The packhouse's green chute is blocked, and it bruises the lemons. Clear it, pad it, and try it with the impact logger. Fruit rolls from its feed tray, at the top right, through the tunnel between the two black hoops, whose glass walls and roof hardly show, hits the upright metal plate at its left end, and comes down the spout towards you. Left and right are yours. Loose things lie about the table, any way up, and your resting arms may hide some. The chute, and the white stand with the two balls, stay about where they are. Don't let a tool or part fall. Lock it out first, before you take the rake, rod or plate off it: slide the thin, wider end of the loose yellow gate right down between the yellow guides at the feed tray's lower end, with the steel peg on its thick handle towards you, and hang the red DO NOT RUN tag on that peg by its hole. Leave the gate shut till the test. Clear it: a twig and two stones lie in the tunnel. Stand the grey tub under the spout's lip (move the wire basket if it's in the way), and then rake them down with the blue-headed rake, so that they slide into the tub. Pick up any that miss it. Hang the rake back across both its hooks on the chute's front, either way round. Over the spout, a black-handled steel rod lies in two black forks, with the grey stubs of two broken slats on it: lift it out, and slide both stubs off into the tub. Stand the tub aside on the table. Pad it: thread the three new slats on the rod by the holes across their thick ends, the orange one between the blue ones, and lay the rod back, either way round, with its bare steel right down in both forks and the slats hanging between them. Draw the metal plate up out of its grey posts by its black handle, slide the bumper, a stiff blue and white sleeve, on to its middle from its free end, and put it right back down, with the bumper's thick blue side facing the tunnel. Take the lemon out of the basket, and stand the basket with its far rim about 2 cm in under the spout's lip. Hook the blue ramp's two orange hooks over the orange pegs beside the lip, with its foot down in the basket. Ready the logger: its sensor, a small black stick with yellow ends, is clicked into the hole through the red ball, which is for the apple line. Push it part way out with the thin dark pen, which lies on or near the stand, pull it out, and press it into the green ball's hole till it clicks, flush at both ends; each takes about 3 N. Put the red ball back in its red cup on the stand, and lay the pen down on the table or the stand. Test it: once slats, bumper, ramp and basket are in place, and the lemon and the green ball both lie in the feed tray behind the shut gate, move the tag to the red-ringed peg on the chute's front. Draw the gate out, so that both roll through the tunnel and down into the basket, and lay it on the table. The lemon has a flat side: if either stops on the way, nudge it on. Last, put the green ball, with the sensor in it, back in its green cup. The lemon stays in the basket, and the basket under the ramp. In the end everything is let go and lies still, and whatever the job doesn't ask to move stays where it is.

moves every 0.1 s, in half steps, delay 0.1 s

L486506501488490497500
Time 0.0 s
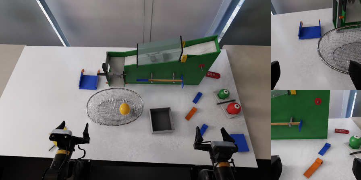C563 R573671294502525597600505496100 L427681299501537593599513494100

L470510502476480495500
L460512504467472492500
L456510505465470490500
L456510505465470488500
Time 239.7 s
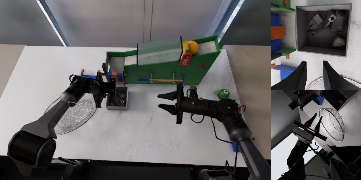C563 R518648316413537531506572431036 L457685337518594527498528404024

L526532470469504490500
L519518485480502493500
L515516487484502493500
L513514489486500495500
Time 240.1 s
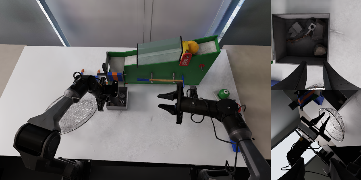C563 R518648316413537531506572431036 L460689332523597513498514401024

L513514489486500495500
L513514489486500495500
L513512491486502495500
L514512493488502495500
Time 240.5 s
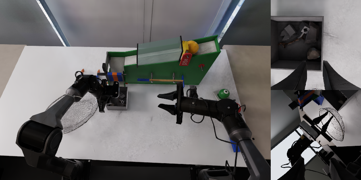C563 R518648316413537531506572431036 L461691330524597506497507400024

L512512493488500495500
L510510495490500497500
L508506500494500496500
L506502502
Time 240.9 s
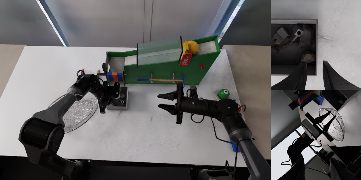C563 R518648316413537531506572431036 L462693328525597502497503400024

L504500504
L504500504
L504500504
L504500504
L502500504
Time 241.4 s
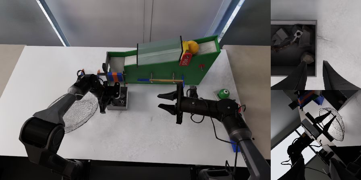C563 R518648316413537531506572431036 L462693329526597502497502400024

hold
hold
hold
hold
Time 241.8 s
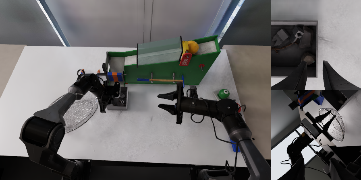C563 R518648316413537531506572431036 L462693329527596501497502400024

hold
L510528497
L516550495
L516554495498500500500
L516552493
L514546493
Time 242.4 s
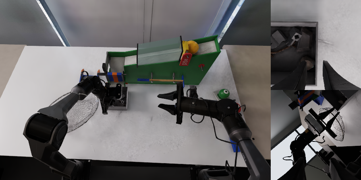C563 R518648316413537531506572431036 L464699329527596500498500400024

L514542493
L512538493
L508528494
L506524494
